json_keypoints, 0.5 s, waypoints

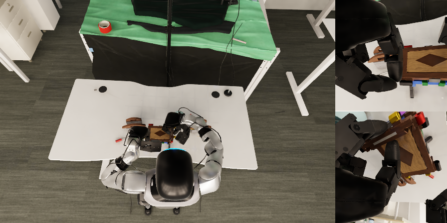R 297 -7 148, -12 4 -99, 6 100 4, 17, tips 3 66 131, 4 89 122, -44 44 62. L 227 123 175, -12 -4 -99, -93 35 10, 0, tips 19 -79 125, 19 -80 127, -33 -36 59. Camera -133 37 1129, 50 -3 -87, -1 -100 2
{"right": {"points": [310.6, -12.4, 267.0, 295.7, -25.7, 147.2, 297.9, 11.6, 148.6], "thumb": [3.1, 65.7, 130.9], "index": [4.1, 88.7, 121.9], "middle": [-43.6, 44.5, 62.1]}, "left": {"points": [241.9, 128.0, 293.7, 218.2, 126.6, 175.7, 236.8, 119.6, 173.7], "thumb": [18.8, -79.1, 124.6], "index": [18.7, -80.3, 126.8], "middle": [-32.8, -36.5, 59.0]}}

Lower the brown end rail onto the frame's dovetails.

{"right": {"points": [311.6, -5.5, 256.9, 295.0, -15.6, 138.0, 296.2, 4.4, 137.9], "index": [4.1, 88.7, 122.0]}, "left": {"points": [242.1, 128.2, 293.8, 218.3, 126.6, 175.8, 237.0, 119.6, 173.8], "thumb": [18.8, -79.5, 124.3], "index": [18.6, -80.7, 127.0]}}
